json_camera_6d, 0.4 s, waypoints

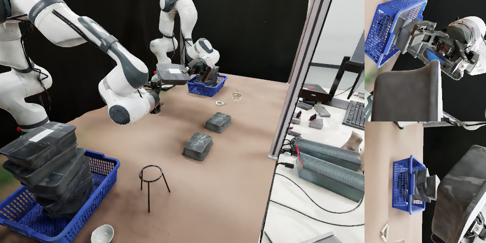R -94 -132 913, 29 -33 90, 8 -93 -36, 88. L 1 -254 1063, -62 51 -60, 32 -53 -78, 51. Camera 630, 0 -86 -51
{"right": {"position": [-0.094, -0.132, 0.913], "rotation": [-0.954, -0.175, 0.245, 0.077, -0.928, -0.364], "gripper": 0.088}, "left": {"position": [0.001, -0.254, 1.063], "rotation": [0.717, 0.676, -0.169, 0.320, -0.534, -0.783], "gripper": 0.051}}

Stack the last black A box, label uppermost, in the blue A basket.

{"right": {"position": [-0.110, -0.152, 0.915], "rotation": [-0.917, -0.215, 0.335, 0.045, -0.893, -0.448], "gripper": 0.088}, "left": {"position": [-0.001, -0.256, 1.067], "rotation": [0.851, 0.377, -0.366, 0.085, -0.785, -0.613], "gripper": 0.011}}
